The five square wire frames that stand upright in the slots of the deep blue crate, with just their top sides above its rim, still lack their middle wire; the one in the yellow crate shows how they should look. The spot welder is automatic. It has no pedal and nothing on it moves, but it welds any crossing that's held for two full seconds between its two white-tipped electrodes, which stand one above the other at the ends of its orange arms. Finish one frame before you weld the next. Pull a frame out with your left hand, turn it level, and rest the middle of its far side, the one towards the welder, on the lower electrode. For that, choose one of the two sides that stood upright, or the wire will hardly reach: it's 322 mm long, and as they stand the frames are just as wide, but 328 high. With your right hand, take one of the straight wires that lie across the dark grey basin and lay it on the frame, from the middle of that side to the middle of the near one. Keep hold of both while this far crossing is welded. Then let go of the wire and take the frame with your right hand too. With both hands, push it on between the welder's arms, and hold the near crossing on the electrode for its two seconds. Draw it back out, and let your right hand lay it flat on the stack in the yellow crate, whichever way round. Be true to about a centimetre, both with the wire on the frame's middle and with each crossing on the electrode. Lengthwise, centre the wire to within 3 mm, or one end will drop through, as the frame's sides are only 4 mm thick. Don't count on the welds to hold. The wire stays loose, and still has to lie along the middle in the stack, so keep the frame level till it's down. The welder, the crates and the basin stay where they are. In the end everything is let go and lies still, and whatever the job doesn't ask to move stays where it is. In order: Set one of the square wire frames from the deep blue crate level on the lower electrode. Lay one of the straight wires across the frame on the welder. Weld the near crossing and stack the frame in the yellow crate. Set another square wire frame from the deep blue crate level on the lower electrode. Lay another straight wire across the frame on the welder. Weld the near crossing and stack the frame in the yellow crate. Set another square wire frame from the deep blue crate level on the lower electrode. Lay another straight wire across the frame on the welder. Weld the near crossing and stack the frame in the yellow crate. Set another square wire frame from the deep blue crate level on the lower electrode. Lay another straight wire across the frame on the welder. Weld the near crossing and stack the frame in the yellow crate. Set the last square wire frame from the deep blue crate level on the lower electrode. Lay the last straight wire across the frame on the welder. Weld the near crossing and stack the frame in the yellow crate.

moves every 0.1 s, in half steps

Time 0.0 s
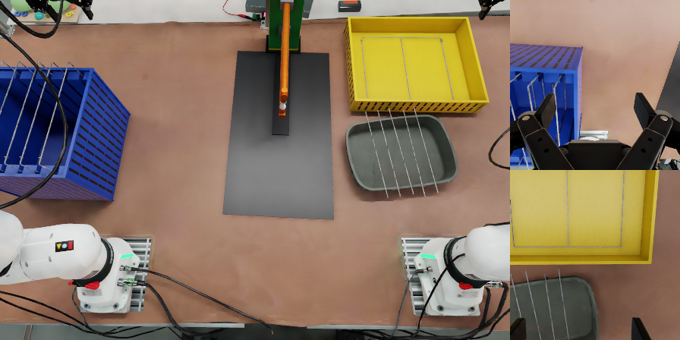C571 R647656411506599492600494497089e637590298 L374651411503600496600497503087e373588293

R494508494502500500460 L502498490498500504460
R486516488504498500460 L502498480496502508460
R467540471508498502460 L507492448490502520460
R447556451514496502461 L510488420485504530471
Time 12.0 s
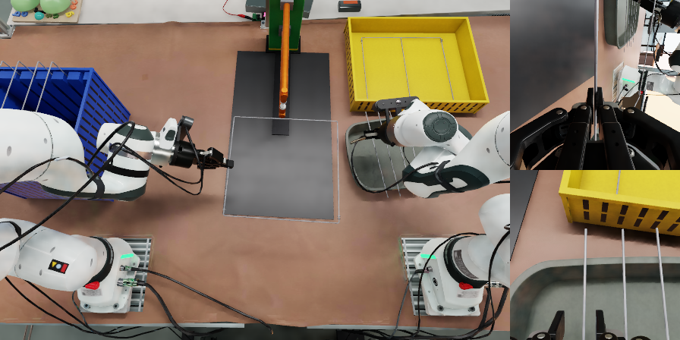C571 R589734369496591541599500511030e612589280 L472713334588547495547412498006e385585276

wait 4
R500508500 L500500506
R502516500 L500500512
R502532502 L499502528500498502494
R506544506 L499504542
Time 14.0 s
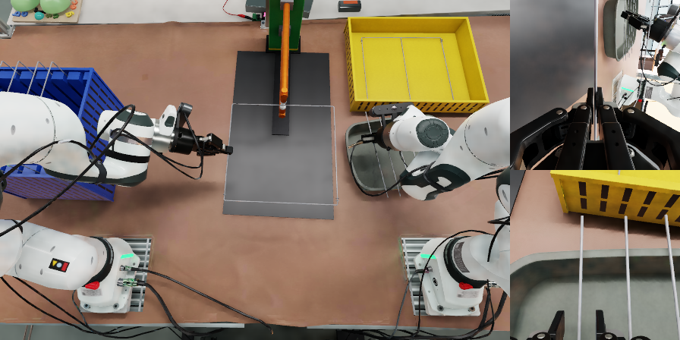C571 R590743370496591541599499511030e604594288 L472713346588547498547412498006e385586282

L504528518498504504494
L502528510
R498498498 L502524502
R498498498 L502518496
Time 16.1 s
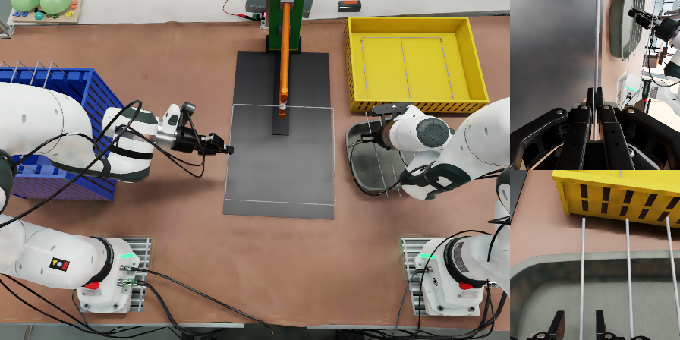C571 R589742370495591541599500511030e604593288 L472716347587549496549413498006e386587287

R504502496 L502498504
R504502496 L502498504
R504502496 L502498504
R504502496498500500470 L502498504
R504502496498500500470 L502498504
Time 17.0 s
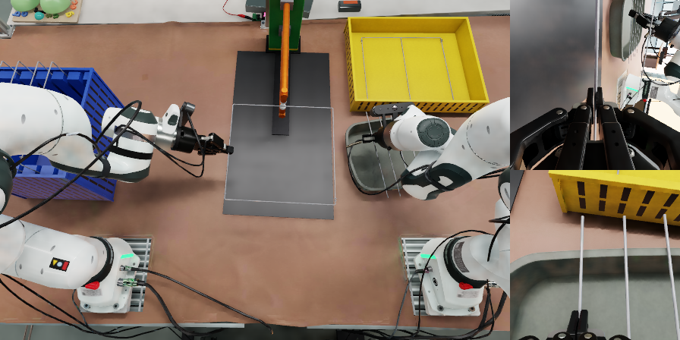C571 R590742370496591540599500511004e604593288 L472716347587549496549413498006e386587287

L504498504
L504498504
L504498502
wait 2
R498490500
R498480502
R498460502
R502444500498500502497
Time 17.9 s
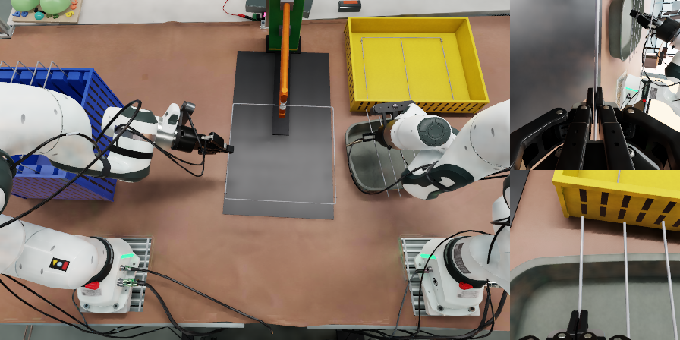C571 R590739371496591542599499511004e606592285 L472716347587549496549413498006e386587287

R500442496
R496446488496500508497
R494456486496500508497
R498460488496500508497
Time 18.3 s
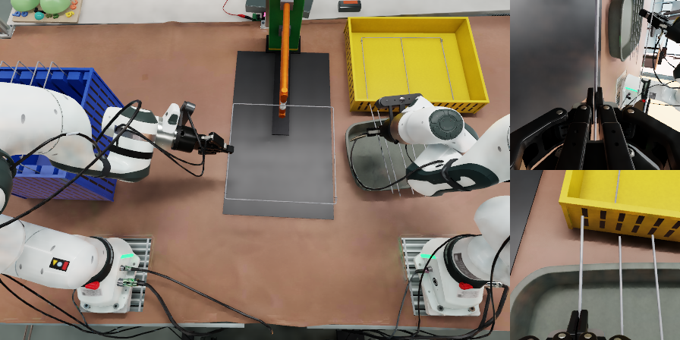C571 R590731370494591542599501511004e616587279 L472716347587548496548413498006e386587287

R498458494498500506497
R498452500
R498436504500500506497e569486447
R496420508502500508497e576486432
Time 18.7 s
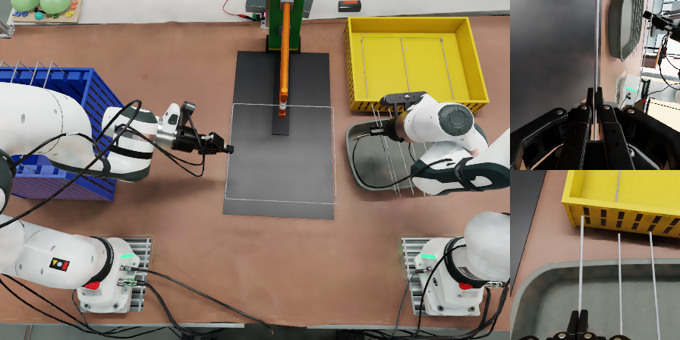C571 R590727368491592539599505511004e625585275 L472716347587548496548413498006e386587287

R490392506502500514497e592488404
R484364504502502518497e607494376
R454350489500506514497e591498358
R423340474496510510497e577502352
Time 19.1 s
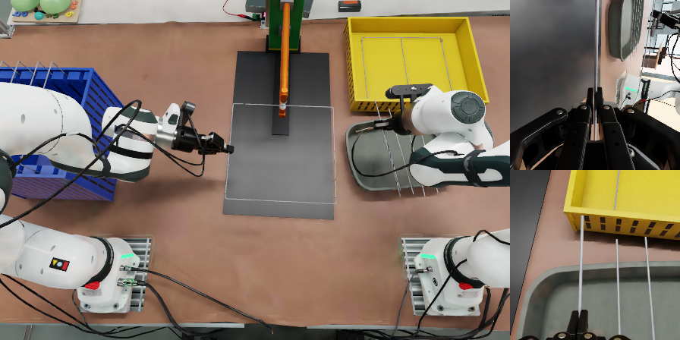C571 R589719368489593536599508509004e632584269 L472716347587548496548413498006e386587287

R379350455492514502497
R355372447490518494497
R337402446492520490497
R321424452492520490497
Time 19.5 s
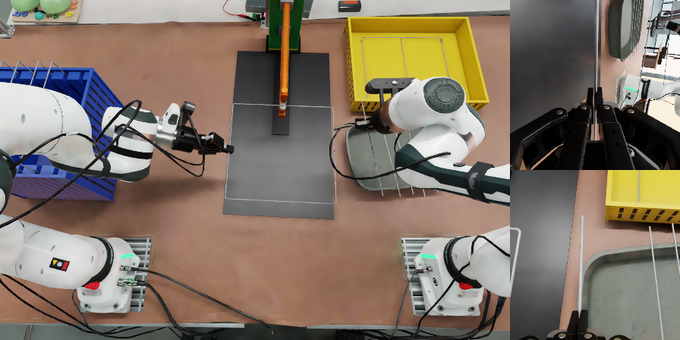C571 R570704359496595531600503503004e635585257 L472716347587548496548412498006e386587287

R311444462496518492497
R307460472498514494497
R302478486504510498497
R302490494508508500497
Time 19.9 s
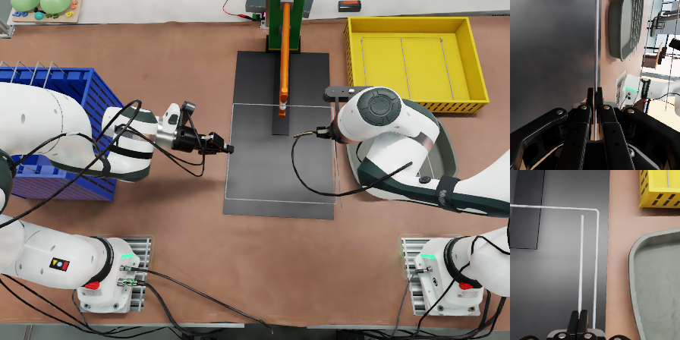C571 R544700350502595531600499498004e627585264 L472716347587548496548412498006e386587287

R308498498510508502497
R316500500512506502497
R342510511510506504497
R366522517508506504497
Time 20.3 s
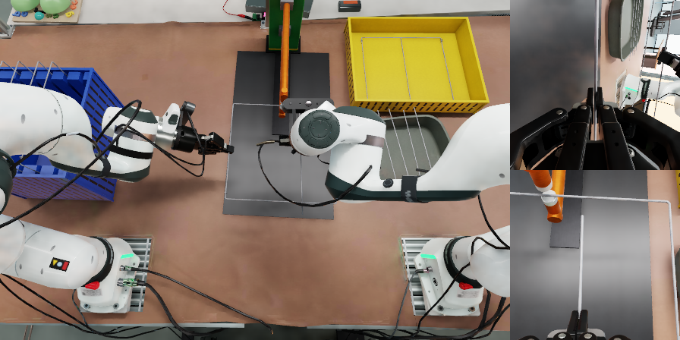C571 R521704348502593536600498498004e617587280 L472716347587548496548412498006e386587287

R405538528506506504497
R433548535506506504497
R457536535504506504497
R469520533506506504497
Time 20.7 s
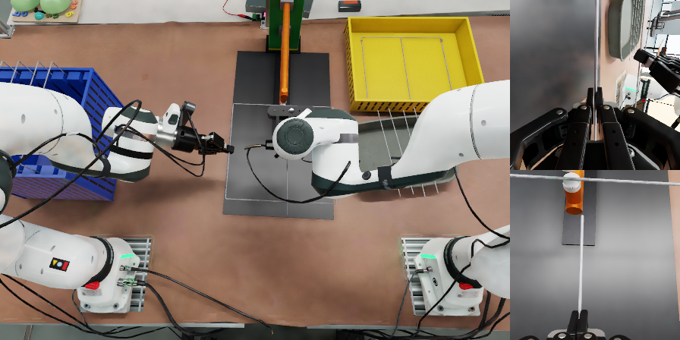C571 R514714350503593536600498497004e610592292 L472716347587548496548412498006e386587287

R471494527506504506497
R471476523508504506497
R474466517508504506497
R476464517510504506497
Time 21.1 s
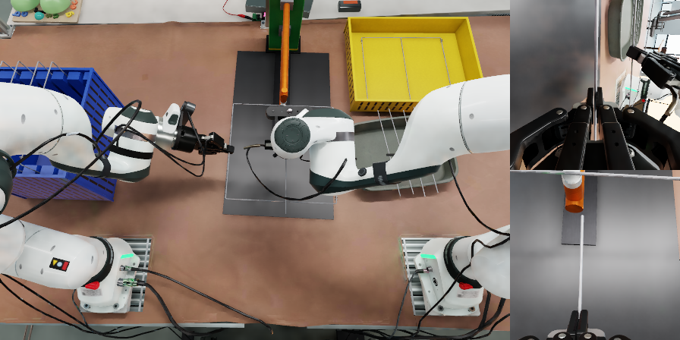C571 R513718351504594535600497497004e608594296 L472716347587548496548412498006e386587287

R478464516508504506497
R478466518508504506497
R482468516508502504497
R490476512506502502497
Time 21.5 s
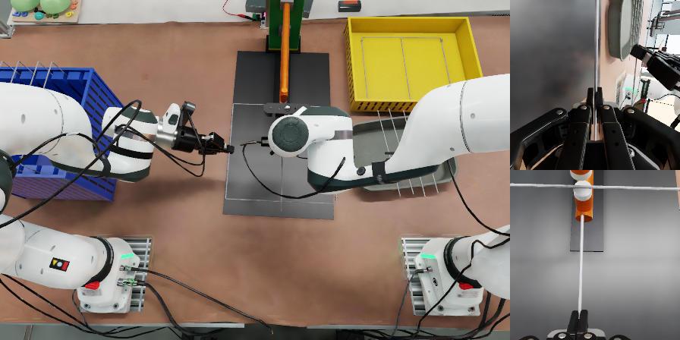C571 R510715353502593537600500496004e608594295 L472716347587548496548412498006e386587287

R500486504
R506494500
R508496500
R508498500
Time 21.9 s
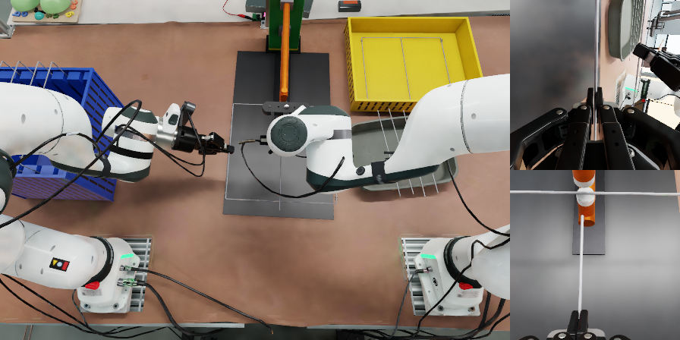C571 R510714353502592539600500495004e608594295 L472716347587548496548412498006e386587287

R506498498
R506500498
R504500498
R504502498
R504502496
R504502496
R504502498
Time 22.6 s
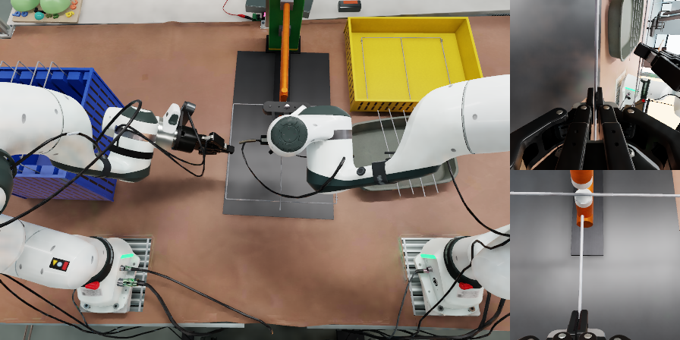C571 R510714353502592539600500495004e608594295 L472716347587548496548412498006e386587287

hold
hold
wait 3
R498500504
R498500510
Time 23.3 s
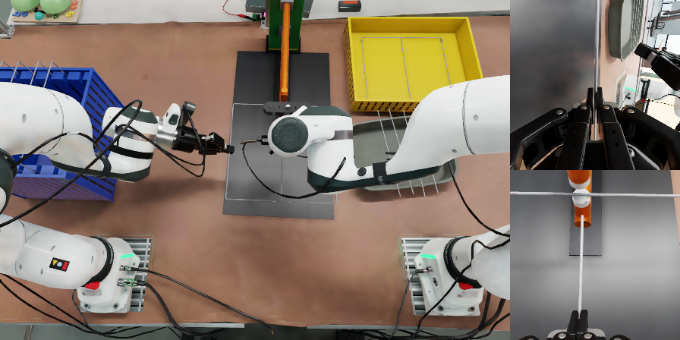C571 R511714353502592539600500495004e608594295 L472716347587548496548412498006e386587287

R498500522
R497500534500498504497
R495502542
R493502546
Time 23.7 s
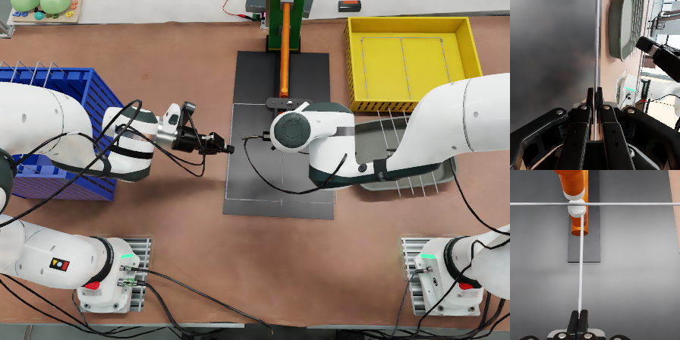C571 R512714357502592540600501493004e609594295 L472716347587548496548412498006e386587287

R491506538500496502497
R487510530
R484510520
R482510514
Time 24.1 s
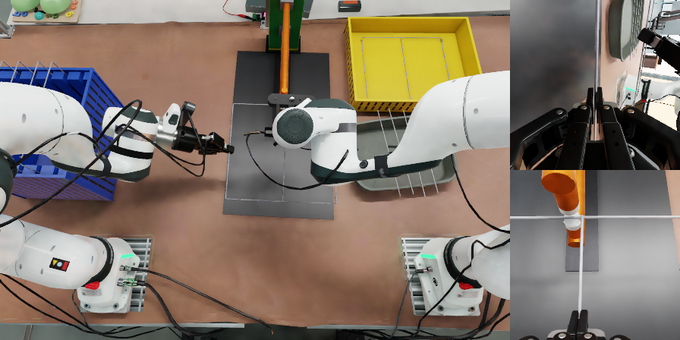C571 R513713360502591541600501493004e609594296 L472716347587548496548413498006e386587287

R482510512
R482512512
R484512510
R486510508
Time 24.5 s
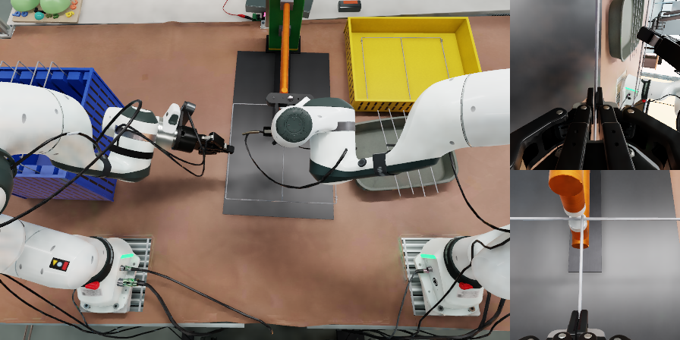C571 R512714361501591540600501495004e608595297 L472716347587548496548413498006e386587287

R490508506
R494504502
R498498498
R500496494
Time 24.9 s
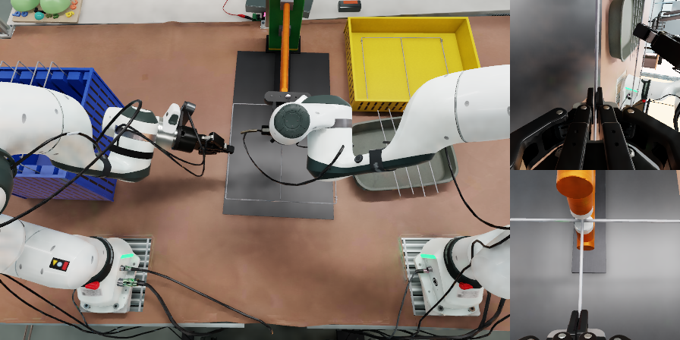C571 R510715362500592539600502495004e608596299 L472716347587548496548413498006e386587287

R502496494
R504496496
R506498498
R508498498
R508498498
R506498498
R506498498
R506498498
R506498498
R506498498
R506498498
R504498498
R504498498
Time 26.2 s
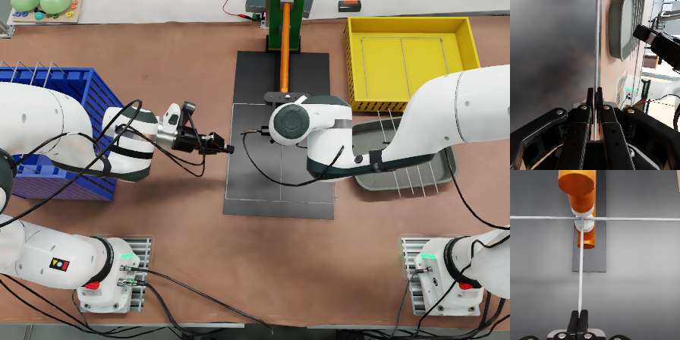C571 R510715362500592539600501496004e608596299 L472716347587548496548413498006e386587287

R504496498
R504496498
hold
hold
hold
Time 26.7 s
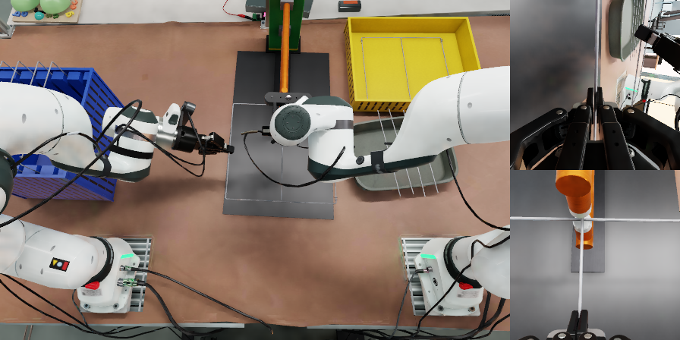C571 R511715361501592540600501496004e608595298 L472716347587548496548413498006e386587287

R498508500502502502497
R498512502
R496512502
R494510504
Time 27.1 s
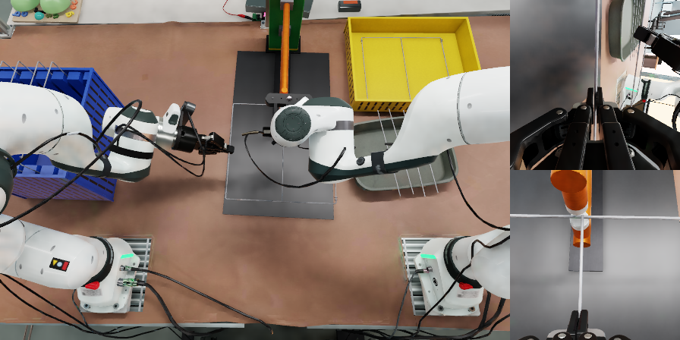C571 R511715361501592540600501495004e608595298 L472716347587548496548413498006e386587287

R492508506
R492506506
R492506506
R492506504
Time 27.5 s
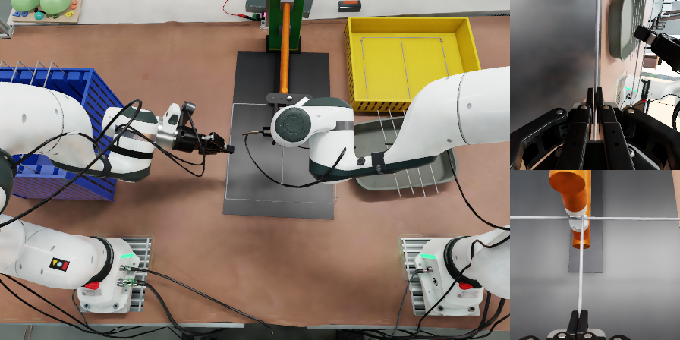C571 R511715361501591541600501495004e608595298 L472716347587548496548413498006e386587287

R492508502
R492508502
R494508500
R494506498
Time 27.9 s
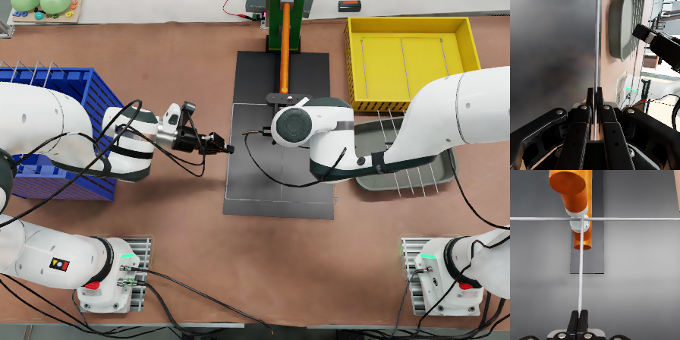C571 R511716362500591541600502495004e608595298 L472716347587548496548413498006e386587287

R494504498
R494502500
R494502500
R494502500
R494502500
R496502500
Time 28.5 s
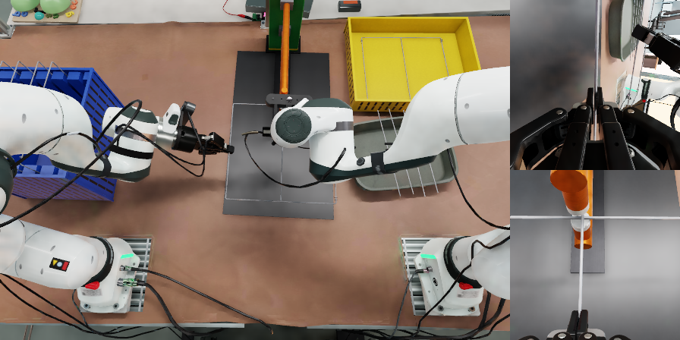C571 R511716361500591541600502495004e608596298 L472716347587548496548413498006e386587287

R496500500
hold
hold
hold
hold
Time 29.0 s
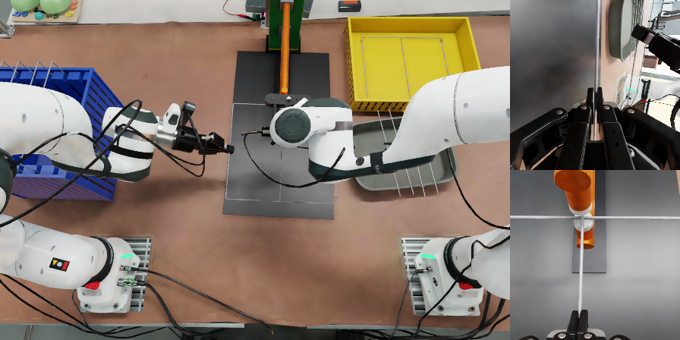C571 R510716362500591541600502495004e607596298 L472716347587548496548413498006e386587287

hold
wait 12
R502500500500500500532
R502500500500500500532
R502500500500500500531
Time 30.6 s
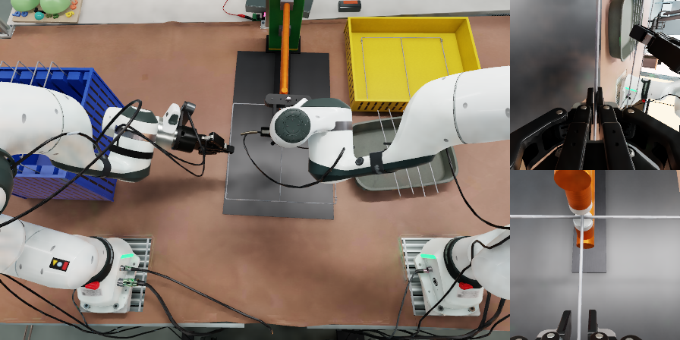C571 R510716361500591541600502495025e607596299 L472716347587548496548412498006e386587287

R502498500500500500517
hold
R500496502
R500496502
R500496502
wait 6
R502490498
R502482496
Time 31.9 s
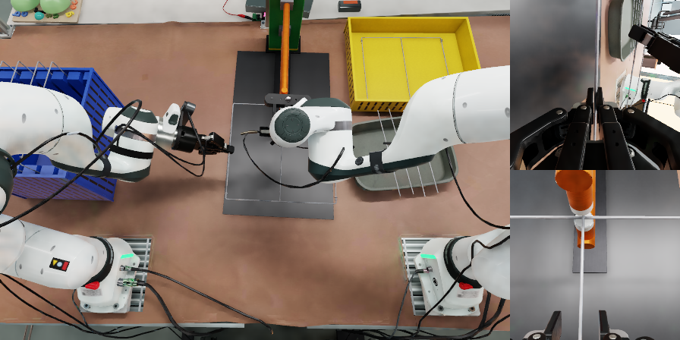C571 R510716362500591541600503495035e607596298 L472716347587548496548412498006e386587287

R504458490
R508436484
R527430475494498498500
R547432469490498498500
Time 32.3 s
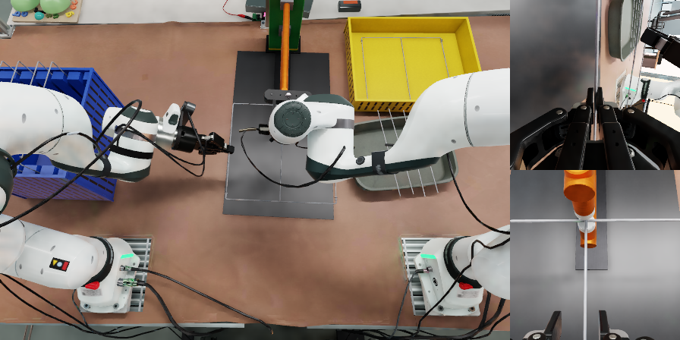C571 R510710360500593538600503494035e609594295 L472716347587548496548412498006e386587287

R585456464482496498500
R617480459476496497500
R647498451470496497500
R661504448466498499500
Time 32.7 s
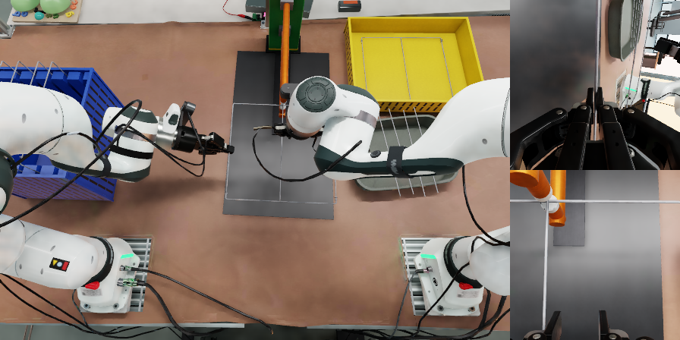C571 R523706353500598521600501495035e616589286 L472716347587548496548412498006e386587287

R661504450468498501500
R657502451470498501500
R635514461478500500500
R611528468482500498500
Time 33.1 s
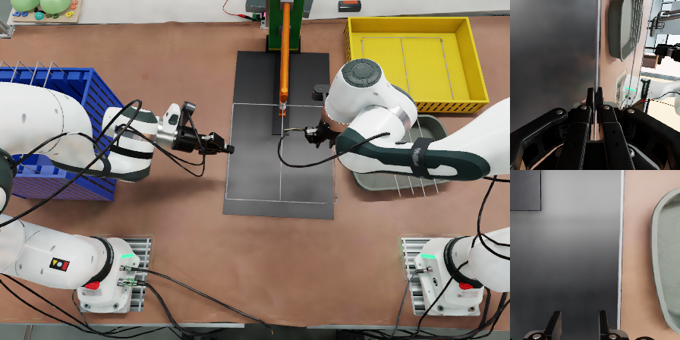C571 R542708347499600503600501495035e622585275 L472716347587548496548412498006e386587287

R575546478490500498500
R548560485
R528554493
R514548500
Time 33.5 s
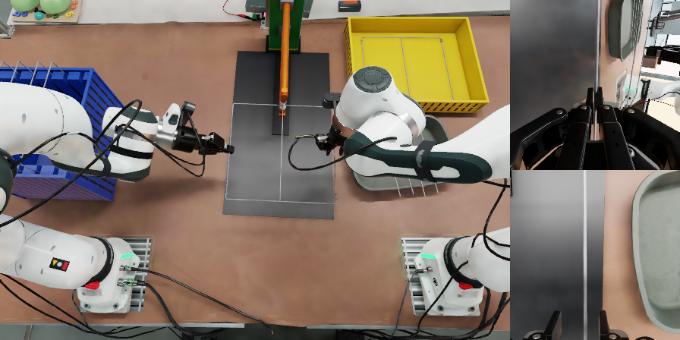C571 R549715344501600500600499495035e623585274 L472716347587548496548412498006e386587287

R508534504
R506522508
R506514510
R508510510
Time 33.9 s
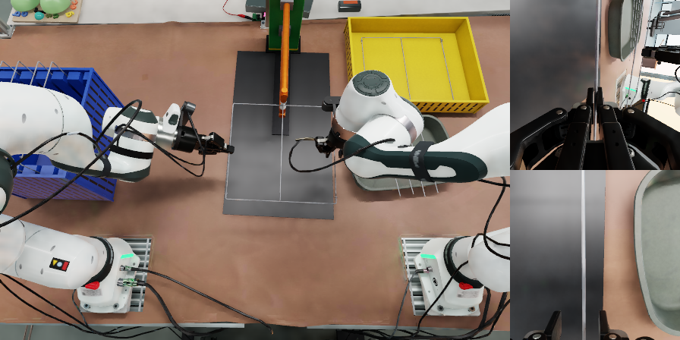C571 R549717343500600499600500495035e623585275 L472716347587548496548412498006e386587287

R508508510
R508508508
R508508506
R506506504
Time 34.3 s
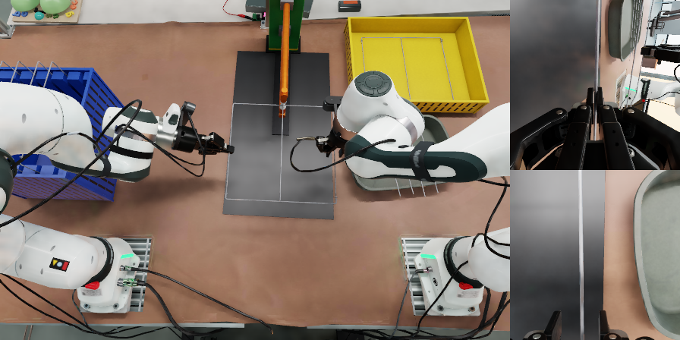C571 R550718344500600500600500495035e623585276 L472716347587548496548412498006e386587287

R504502504
hold
hold
hold
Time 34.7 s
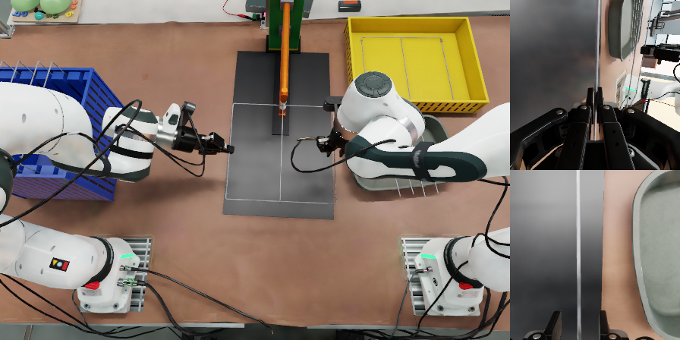C571 R550718344500600500600500495035e623585276 L472716347587548496548412498006e386587287

hold
hold
R498498500500500500465
R498498500500500500465
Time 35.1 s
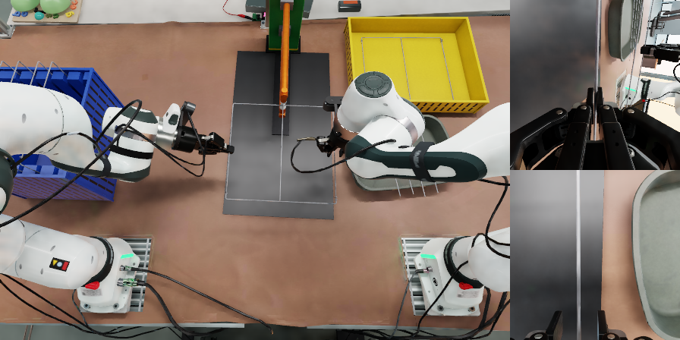C571 R550718344500600500600500496025e623585276 L472716347587548496548412498006e386587287

R498498500500500500467
R498498500500500500484
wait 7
R496496500 L512500502
R494494502 L524498503498500500494
R502486504496500498496 L546494505496500498494
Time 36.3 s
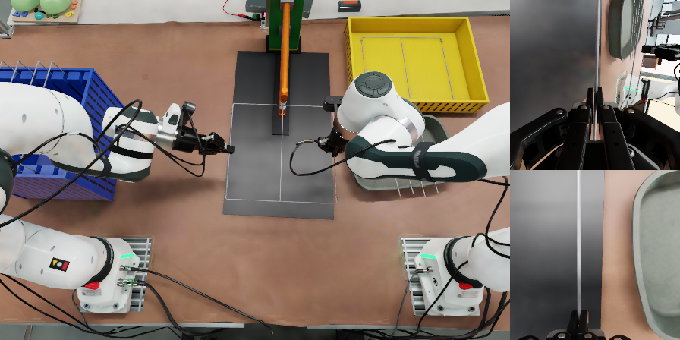C571 R550718344500600500600500496004e623585276 L472716347587549496549413498006e386587287

R508480506 L568490507
R518474520494502496496 L580488522494500494493
R523470533 L587486534494500492493
R515472556 L581490558496502490493
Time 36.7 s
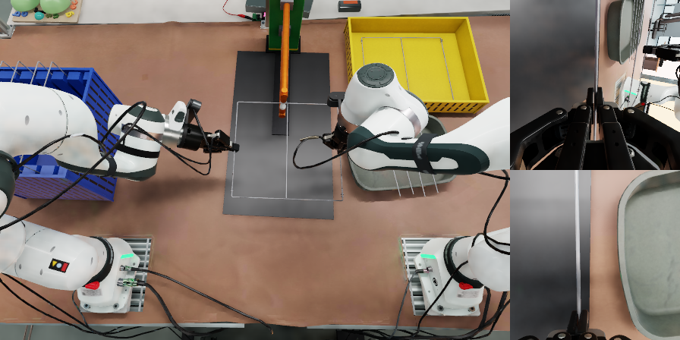C571 R554717346503600497600497495004e623585276 L476715348587550496550413499006e387587287

R504476574500500502496 L572494576496502490493
R494482596 L564500599496502492493
R482492614500498504496 L555506615496502492494
R469500631 L547510633496502494494
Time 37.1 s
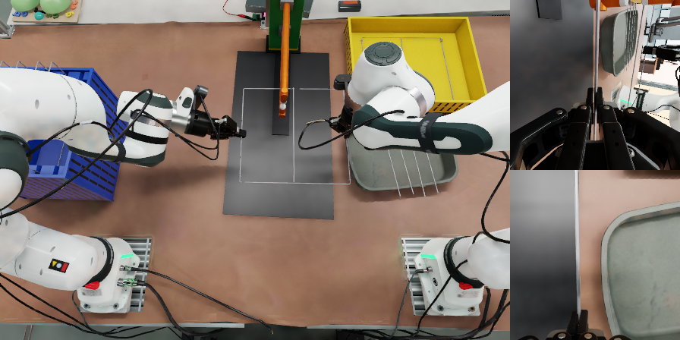C571 R560714360505600499600495496004e623586282 L482713362588548498548412499006e389590295

R463506643496498506496 L543514643494504494493
R457508647496498506496 L541516649494504494493
R455508651496498506496 L541516651494504494493
R451508649496498506496 L541516649496504492493
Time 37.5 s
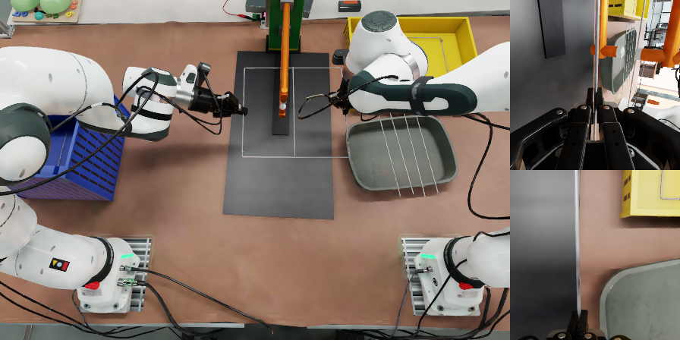C571 R561714382505600499600495498004e622591297 L482713382587549500549413500006e390596306

R447508647496498506496 L541516647496504492493
R441508641496498506496 L539514641496504492493
R437508637496498506496 L537514637496506492493
R433508623496498508496 L537512623496506490493
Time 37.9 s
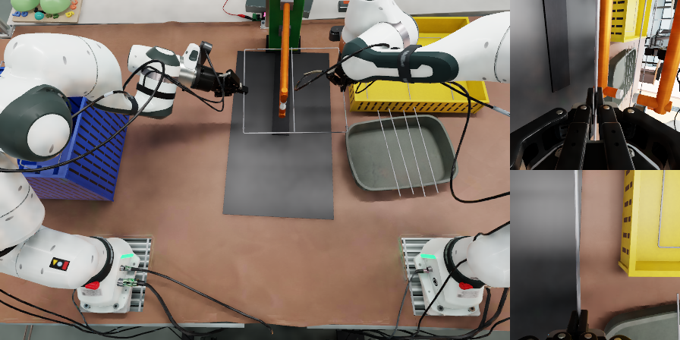C571 R561715403506600498600494499004e619600312 L482714402587549502549413501006e391604317

R432506611498498508496 L538510609496508490493
R432506589498498508496 L538510589498508490494
R432504573498498508496 L536508573498508490494
R433504549498498508496 L537506549496510490494
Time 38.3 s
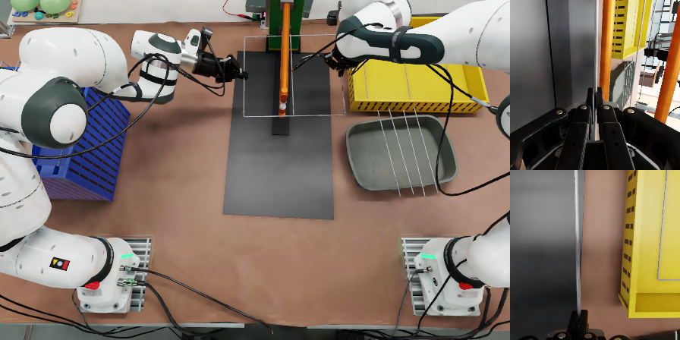C571 R561716417506600498600494499004e618608322 L482715416587549503549413501006e392611324

R433502533500498508496 L537504533496510492494
R434500517500500508496 L538502517496510492494
R434500505500498508496 L538502505496510492494
R434498497500498508496 L538500497496510492494
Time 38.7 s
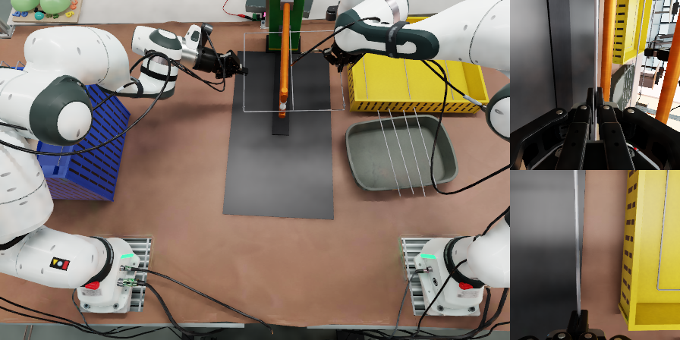C571 R561716420507600497600493499004e617611325 L482716420587549503549413501006e392613326

R434498495500498508496 L538500495496510492494
R434498495500498508496 L538500495496510492494
R434500493500498510496 L538500495496510492494
R434500493500498510496 L538502495496510492494
R434500493500498510496 L538502493496510492494
R424498496500500510496 L538500497496512492494
R416496498500500510496 L536498501496512492494
R402492506500500510496 L530494509496512492494
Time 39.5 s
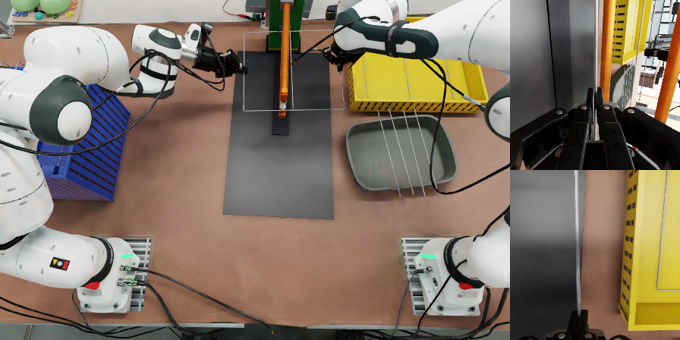C571 R560715421507600497600493499004e616612325 L482715420587549503549413501006e392613326

R390488512500502510496 L524492515494512490494
R382494513500502510496 L518498516494512490494
R378500513500502510496 L512504518494512490494
R382510511500502510496 L516512512496512492494
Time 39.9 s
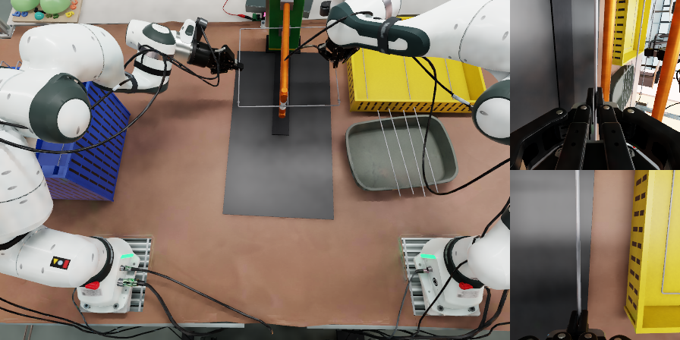C571 R556714424508600497600492500004e613616327 L477714423587549502549413501006e391614327

R386516508500502512496 L522516508496512492494
R398518502500502512496 L534520503496510492494
R408518498500502512496 L542520497496510490494
R414512494500502512496 L548516493496512490494
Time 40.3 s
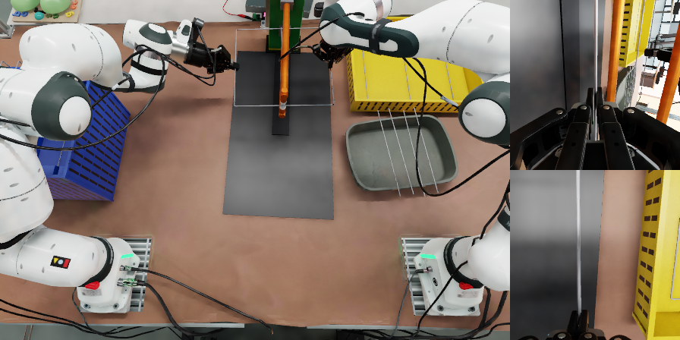C571 R553717425508600496600492500004e611620330 L474716425587550502549413501006e390615328

R416504492502504512496 L550510493496512490494
R416500492502502512496 L550506493498512490494
R414500492502502512496 L550504493498512490494
R414500492502502512496 L550504491498512490494
